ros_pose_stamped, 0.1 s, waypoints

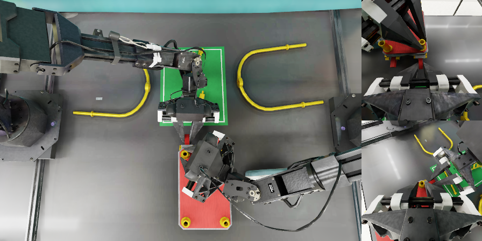R -78 16 86, 38 67 -64, 88 -47 2, 16. L -32 15 41, -77 3 -64, 0 100 5, 11. Camera -134 3 680, 23 5 -97, 2 -100 -4
right_pose: {position: {x: -0.0784, y: 0.0158, z: 0.0856}, orientation: {x: -0.772, y: -0.471, z: -0.371, w: 0.211}}
right_gripper: {position: 0.0158}
left_pose: {position: {x: -0.0323, y: 0.0151, z: 0.0411}, orientation: {x: 0.009, y: -0.905, z: -0.021, w: 0.425}}
left_gripper: {position: 0.0112}

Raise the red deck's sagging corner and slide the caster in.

right_pose: {position: {x: -0.0766, y: 0.0160, z: 0.0856}, orientation: {x: -0.771, y: -0.468, z: -0.377, w: 0.211}}
right_gripper: {position: 0.0000}
left_pose: {position: {x: -0.0413, y: 0.0140, z: 0.0414}, orientation: {x: 0.003, y: -0.904, z: -0.018, w: 0.427}}
left_gripper: {position: 0.0000}
